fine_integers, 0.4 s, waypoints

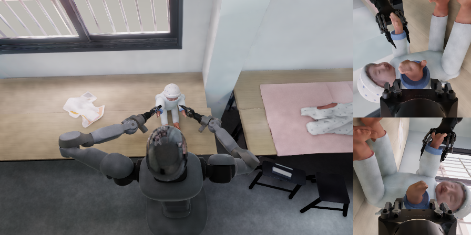R 549 -58 144, 56 83 2, -9 4 100, 52. L 532 93 186, 70 -62 -36, 4 54 -84, 61. Camera -182 -37 1406, 46 1 -89, -2 -100 -2
54885,-5761,14395,4773,18529,18358,5204,53233,9277,18587,-4312,21083,-11765,6115

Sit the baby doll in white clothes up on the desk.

55110,-5753,14134,4734,18373,18438,1276,53243,9084,17981,-4197,21024,-11809,2242
